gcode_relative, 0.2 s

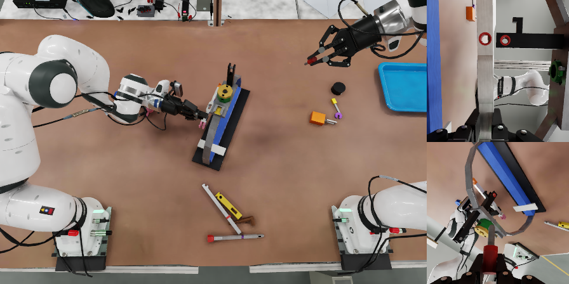R 423 -273 412, -12 78 -61, -78 -46 -43, 16. L 374 67 131, -36 -93 -1, 2 -2 100, 17. Camera -88 36 1046, 36 0 -93, -1 -100 0

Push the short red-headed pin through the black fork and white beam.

T1 G91 G1 X-2.6 Y6.2 Z8.0 A0.6 B0.0 C0.3 S0.0
T2 G91 G1 X-3.2 Y-8.8 Z0.0 A-0.3 B0.0 C0.1 S0.1
